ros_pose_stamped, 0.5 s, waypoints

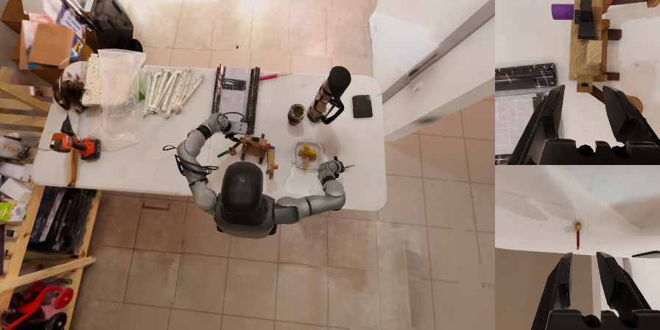R 255 -445 48, 28 -66 -69, 93 37 1, 26. L 327 70 119, -4 -51 -86, -99 11 -2, 43. Camera -8 -13 1044, 21 3 -98, 12 -99 -1
right_pose: {position: {x: 0.2546, y: -0.4446, z: 0.0482}, orientation: {x: 0.516, y: 0.762, z: -0.215, w: 0.327}}
right_gripper: {position: 0.0261}
left_pose: {position: {x: 0.3266, y: 0.0700, z: 0.1191}, orientation: {x: 0.642, y: -0.719, z: 0.185, w: 0.193}}
left_gripper: {position: 0.0431}

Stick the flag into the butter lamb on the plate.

right_pose: {position: {x: 0.2489, y: -0.4551, z: 0.0512}, orientation: {x: 0.509, y: 0.759, z: -0.232, w: 0.333}}
right_gripper: {position: 0.0260}
left_pose: {position: {x: 0.3268, y: 0.0703, z: 0.1192}, orientation: {x: 0.642, y: -0.719, z: 0.185, w: 0.193}}
left_gripper: {position: 0.0446}
